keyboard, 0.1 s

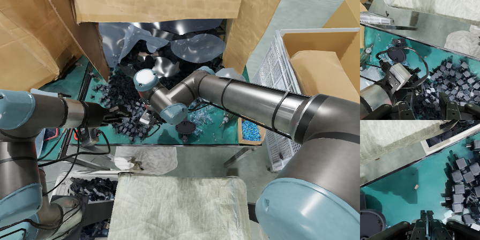R -120 691 313, 0 100 -1, -90 0 43, 5. L -226 512 250, 38 86 35, -87 46 -19, 47. Camera 742, -4 91 42, 100 4 0

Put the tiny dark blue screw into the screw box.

R> d9 r2 w3 e1 x5
